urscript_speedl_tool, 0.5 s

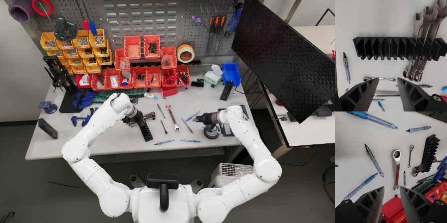R 180 1079 617, -61 73 31, -79 -57 -22, 24. L -155 1100 616, 33 93 14, -41 1 91, 29. Camera 1216, 0 85 53, 100 0 0

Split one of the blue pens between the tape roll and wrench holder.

speedl(in_tool([-0.008, -0.019, -0.010, 0.13, 0.25, -0.67]), a=5) # right
rq_move(182) # right
speedl(in_tool([0.003, 0.001, -0.001, -0.01, 0.01, 0.00]), a=5) # left
rq_move(169) # left
